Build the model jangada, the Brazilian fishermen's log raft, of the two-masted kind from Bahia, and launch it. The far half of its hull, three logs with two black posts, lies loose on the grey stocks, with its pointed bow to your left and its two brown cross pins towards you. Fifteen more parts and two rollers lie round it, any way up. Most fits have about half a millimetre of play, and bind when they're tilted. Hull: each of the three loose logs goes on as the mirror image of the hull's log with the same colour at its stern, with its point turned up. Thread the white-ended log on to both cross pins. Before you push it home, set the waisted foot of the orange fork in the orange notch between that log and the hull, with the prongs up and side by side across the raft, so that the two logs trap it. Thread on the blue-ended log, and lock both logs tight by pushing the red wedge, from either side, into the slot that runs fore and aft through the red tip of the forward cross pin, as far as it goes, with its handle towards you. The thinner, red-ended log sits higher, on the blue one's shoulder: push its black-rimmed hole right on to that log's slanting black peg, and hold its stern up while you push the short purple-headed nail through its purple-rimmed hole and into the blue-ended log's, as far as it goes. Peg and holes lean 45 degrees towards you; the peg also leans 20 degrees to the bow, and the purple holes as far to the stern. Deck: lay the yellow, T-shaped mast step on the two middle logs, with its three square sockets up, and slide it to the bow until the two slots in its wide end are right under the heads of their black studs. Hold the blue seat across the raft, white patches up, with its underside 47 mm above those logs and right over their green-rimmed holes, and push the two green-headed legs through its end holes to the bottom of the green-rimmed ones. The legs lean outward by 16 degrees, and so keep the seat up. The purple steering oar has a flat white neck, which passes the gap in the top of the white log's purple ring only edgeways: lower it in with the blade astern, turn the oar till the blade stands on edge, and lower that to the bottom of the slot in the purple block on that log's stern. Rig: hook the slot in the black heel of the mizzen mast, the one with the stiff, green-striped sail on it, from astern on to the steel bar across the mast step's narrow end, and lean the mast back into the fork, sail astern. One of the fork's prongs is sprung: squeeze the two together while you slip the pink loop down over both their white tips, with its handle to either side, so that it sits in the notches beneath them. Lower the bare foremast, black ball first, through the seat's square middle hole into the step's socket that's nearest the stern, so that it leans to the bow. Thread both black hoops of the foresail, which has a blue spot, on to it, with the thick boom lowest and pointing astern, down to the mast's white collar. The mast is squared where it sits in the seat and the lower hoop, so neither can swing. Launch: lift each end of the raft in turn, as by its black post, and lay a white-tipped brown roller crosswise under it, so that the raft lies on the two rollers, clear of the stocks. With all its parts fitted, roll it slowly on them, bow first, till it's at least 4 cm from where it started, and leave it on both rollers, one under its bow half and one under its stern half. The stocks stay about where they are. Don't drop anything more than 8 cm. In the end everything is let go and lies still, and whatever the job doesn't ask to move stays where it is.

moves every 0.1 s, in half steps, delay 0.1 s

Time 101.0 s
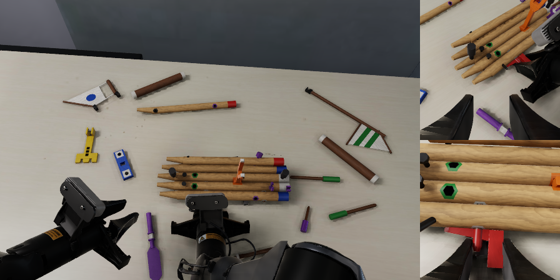C557 R498681324497560580600503501024 L461646308557556560572501431030

R505494493500490502490
R509496493500488500490
R513496493498488500490
R515496490498486498490
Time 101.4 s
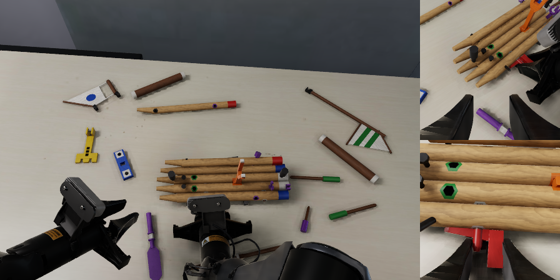C557 R499681323492560579600503508024 L461646308557556560572501431030

R517496490496486498490
R517496490496486498490
R517496492496486498490
R515494492494486499490
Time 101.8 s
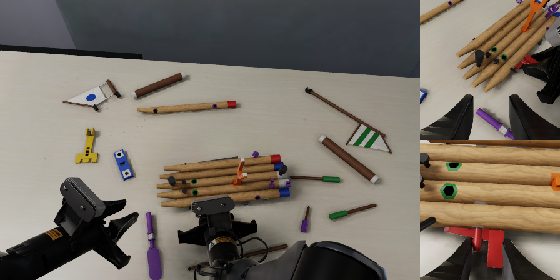C557 R500681321487562577599503515024 L461646308557556560572501431030

R515494492494486497490
R512492497490492497490
R506488503490498499490
R506490503488500499490
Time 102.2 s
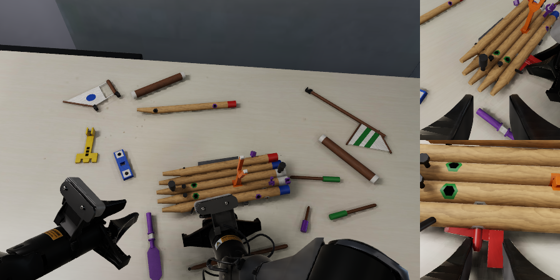C557 R501681320482566573598503521024 L461646308557556560572501431030

R504488504488500499490
R508494501492500497490
R508500499494500499490
R508500499
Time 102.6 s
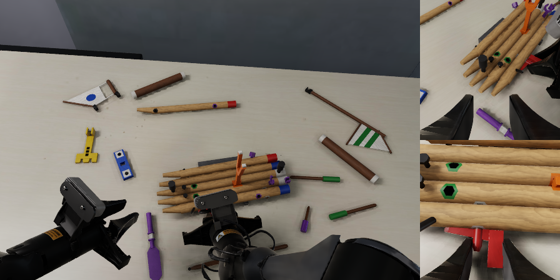C557 R501681319483572568598503522024 L461646308557556560572501431030

R508500501
R506500501
R506500501
R508500501
R506500501
R506500501
R506500501
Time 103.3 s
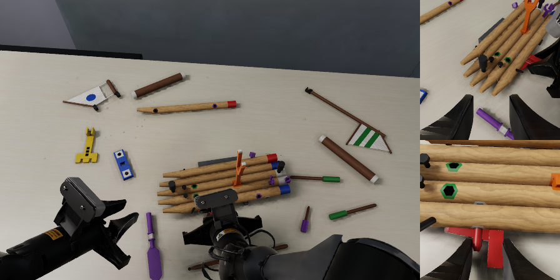C557 R501681319483572567598503522024 L461646308557556560572501431030

R506500501
R506500501
R504500502
R504500500
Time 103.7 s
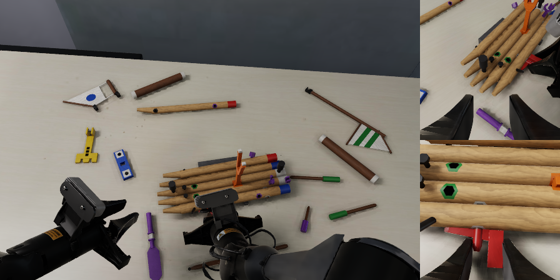C557 R501681319482572567597503522024 L461646308557556560572501431030

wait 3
R502500502502502498514
R502500500502502498514
R502500500502500500512
R494498501
R490498501
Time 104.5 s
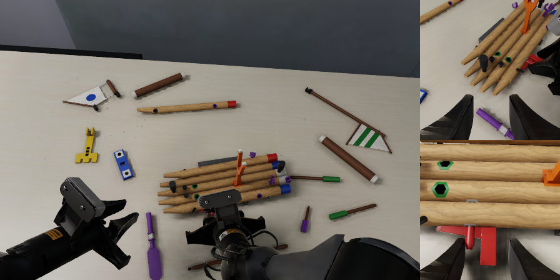C557 R503681319484572567598503520037 L461646308557556560572501431030

R492498501
R494498501
R494498501
R494498501
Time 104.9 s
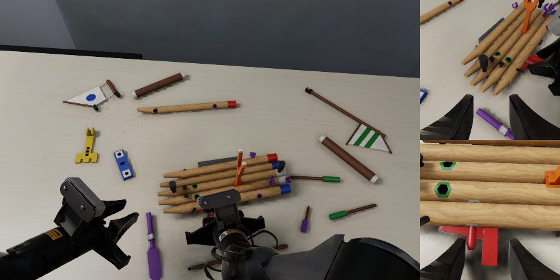C557 R503681319484572568598503521037 L461646308557556560572501431030

R496500500
R496500500
R496500500
hold
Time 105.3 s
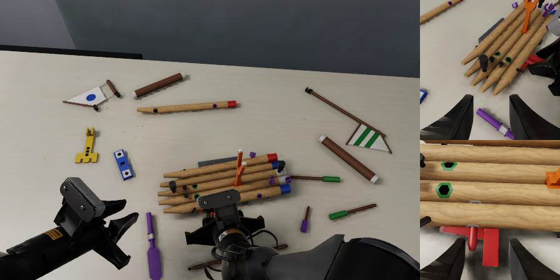C557 R502681319483572568598503521037 L461646308557556560572501431030

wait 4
R506476483 L499510548490500519509
R513452465500500504500 L499520595480500538509
R522420458503502514500 L501528629470508545507
R530402459502506524500 L500534637466512542500
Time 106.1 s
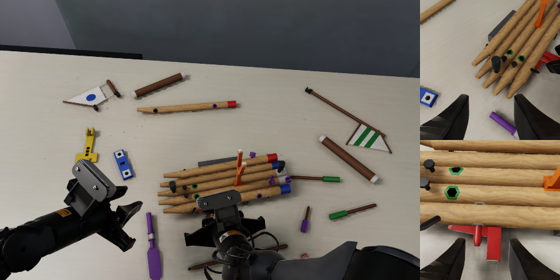C557 R502676317482570569598505521037 L461647318550566557572506431039

R534386497498520544500 L496538635470522537500
R533378529494530561500 L495540633471528533500
R544382556489538569500 L495534633477534528500
R549388565487540572500 L495534631479538526500
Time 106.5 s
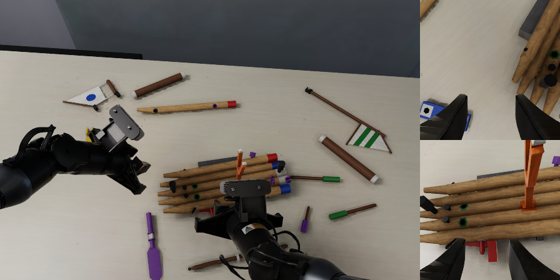C557 R508656318474564572595528510037 L461653342539583540562508422040

R552394575485538572500 L495532629484542524500
R552398581485534572500 L497530627488544521500
R553404587483530572500 L496528621494544519500
R553406589483526570500 L497526615498542516500
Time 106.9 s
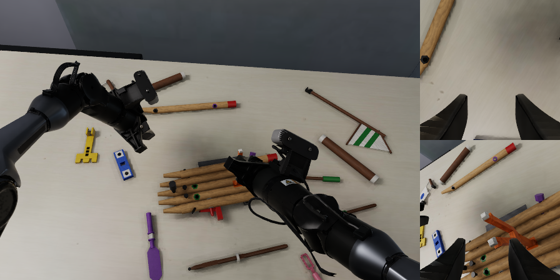C557 R519637335467556576573566483037 L462658369535590525539510409040

R558414595479522570500 L495524607502540516500
R560426598477516569500 L494524603506540516500
R561460602471508567500 L499538587505534514500
R561484602467502570500 L505554572505528512500
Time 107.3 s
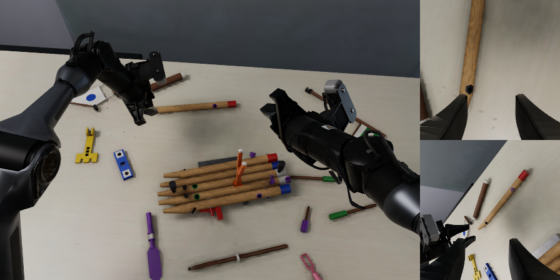C557 R530624353458550576540585466037 L463662388533592522517517403040

R537498565477498549500 L504546540501516508500
R513498525487496527500 L501528514498508504500
R496492500495496513500 L502510496496504502500
R489490495499494508500 L501500494
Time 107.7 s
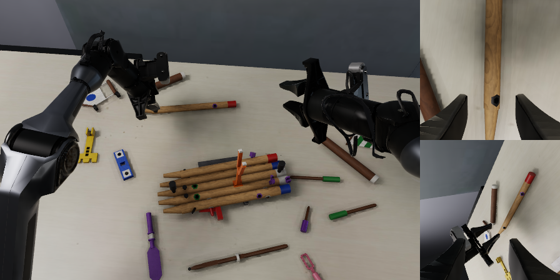C557 R536626362450549571523587456037 L463668393531593521511519402041

R491492495501496506500 L501500494
R493494495 L501502494
R496494496 L501504494
R498496498 L502504496
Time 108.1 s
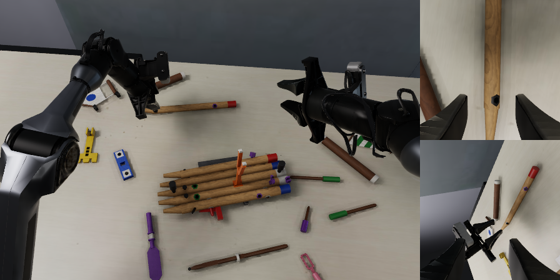C557 R535625362448548570522587456037 L463668393531593521510518402041

L502504498
hold
hold
hold
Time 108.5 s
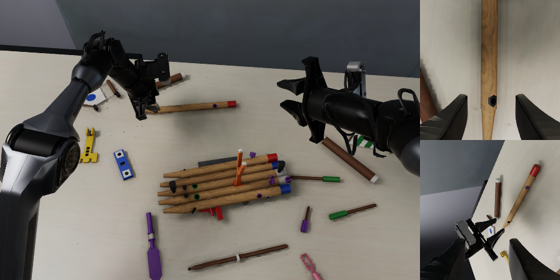C557 R535625362447548570522588457037 L463668392531593520510517402041

hold
R503504490502502496500 L502494500502498502496
R504506481503504490500 L504488500506496503500
R513532450502516478500 L509478493516494515495
R522554423503526466500 L513466487527490525500
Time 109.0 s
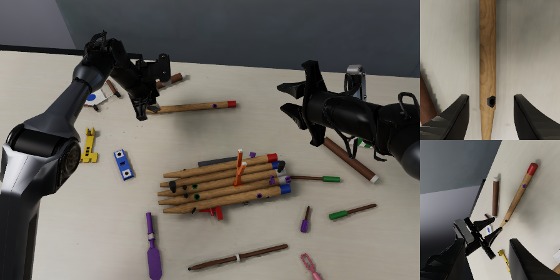C557 R535626358450550571524587456037 L463668392528594521510519402036

R530578400501530452500 L514486497529492525500
R535586390502530443500 L515510507524496522500
R541586385502522436500 L507518511515498513500
R543586385503516429500 L495512509509496505500
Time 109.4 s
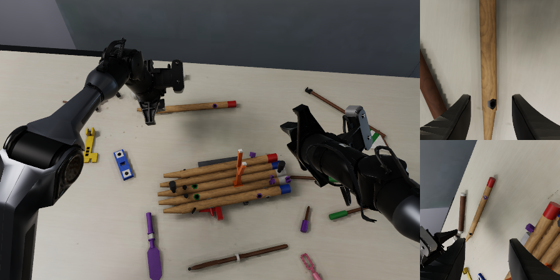C557 R539641340476560576541577452037 L467667391516593533506532406035

R543584387503504425500 L493504507504496502500
R543580389502496421500 L494502505
R538574400502484417500 L494500505
R535568410502478417500 L496500504
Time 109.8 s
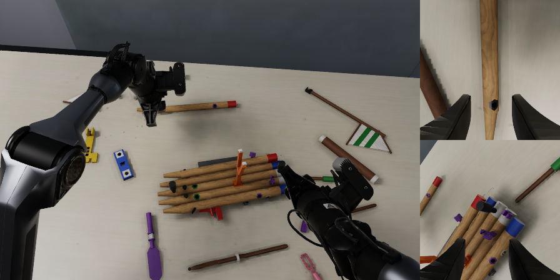C557 R544654322498566575566557451037 L467668391515593534507533406035

R531556425502472421500 L496500502
R525548433500468424500
R526552457493480432500
R528560479486496439500
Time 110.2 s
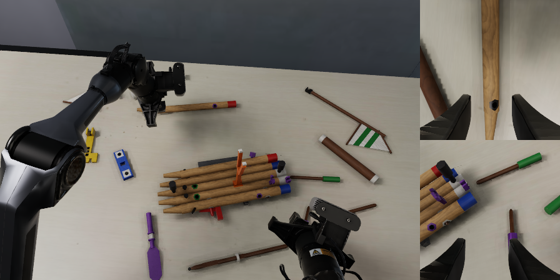C557 R547665309513565575591523465037 L466669391514593535508534406035

R523540494490504459500 L498496500
R512514501498502478500 L500496500
R507498505503500492500
R503494506504500496500
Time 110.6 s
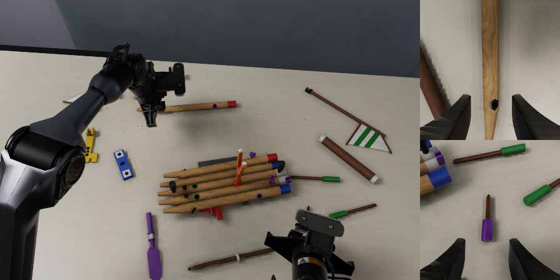C557 R550672306526566570593502464037 L466669391514593535508534406035

R503494506504500496500
R503494506504500496500
R503496506
R502496504
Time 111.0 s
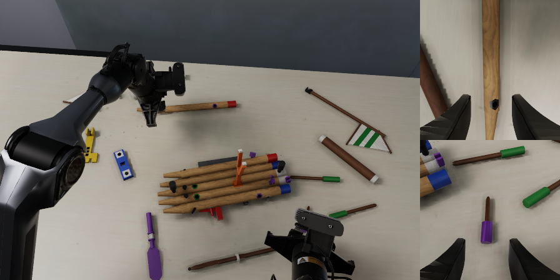C557 R550671307527566571593501464037 L466668391514593535508534406035

hold
hold
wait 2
R496504502500498502500
R492508505500498504500
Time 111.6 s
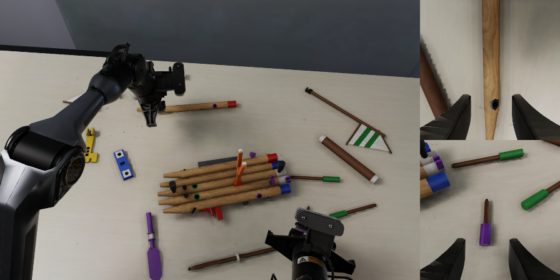C557 R551671307527565571593500464037 L466668391514593535508534406035

R497520512
R502532518
R504538522500500502500
R506536521
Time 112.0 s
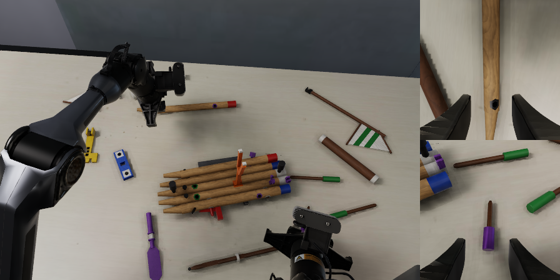C557 R550675310526565572594500465037 L466668391514593535508534406035

R506528519502500502500
R506522516
R505518514
R505518512
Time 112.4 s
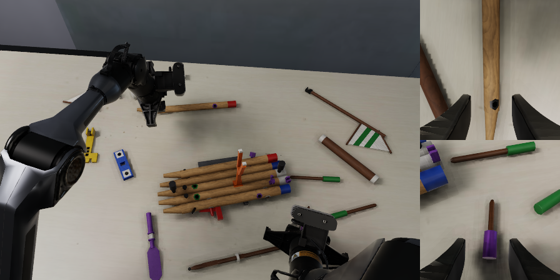C557 R551679312526564572594500466037 L466668391514593535508534406035

R505516510
R505516510
R505514508
R504508504
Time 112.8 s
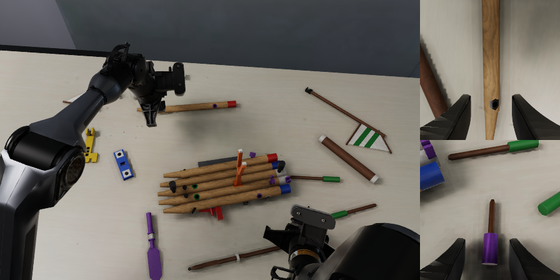C557 R552682314526564572594500466037 L466668391514593535508534406035

R504504500
R506502499
R506502499
R506502497
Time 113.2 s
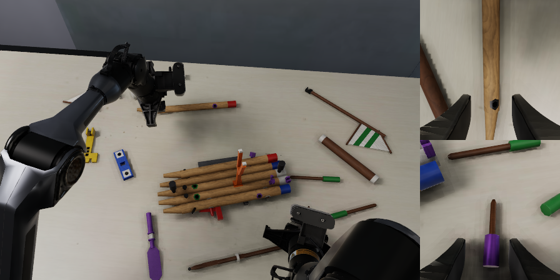C557 R552682314526564573594501466037 L466668391514593535508534406035

R506500497
R506500497
R506500497
R504500498500500498463
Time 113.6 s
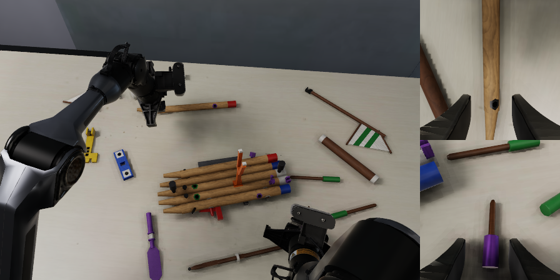C557 R552683314526564572594501465037 L466668391514593535508534406035

R502500500500500498463
R500500500500500498478
R500500500500500500489
R500500498500500500489
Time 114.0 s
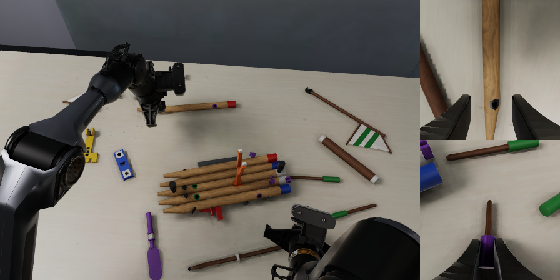C557 R552682314526564573594501465012 L466668391514593535508534406035

R500500498500500500489
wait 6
L500506504
L501512508
L499526514
L502540518
L502548522
L504548522
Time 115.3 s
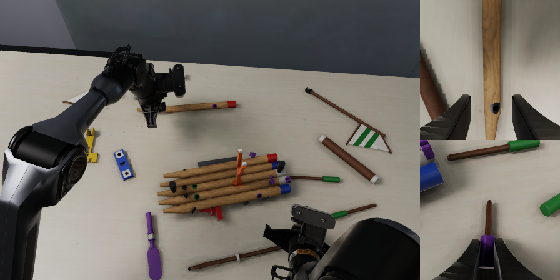C557 R552682314526564573594501466012 L466672393514593535508534406035

L504538518
L506530516
L506526516
L505522514
